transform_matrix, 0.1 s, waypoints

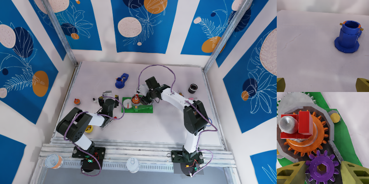R 356 -22 103, 23 44 -87, 89 -46 0, 38. L 367 226 92, 93 15 -34, 16 -99 -1, 81. Camera -165 18 991, 55 0 -84, 4 -100 3
right matrix: 0.401 0.886 0.233 0.356 0.768 -0.464 0.442 -0.022 0.500 0.002 -0.866 0.103; gripper: 0.038
left matrix: 0.337 0.159 0.928 0.367 0.047 -0.987 0.152 0.226 0.940 -0.007 -0.341 0.092; gripper: 0.081

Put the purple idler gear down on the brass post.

right matrix: 0.409 0.880 0.241 0.355 0.764 -0.474 0.438 -0.023 0.499 0.005 -0.866 0.103; gripper: 0.051
left matrix: 0.335 0.152 0.930 0.366 0.041 -0.988 0.147 0.226 0.941 -0.011 -0.337 0.092
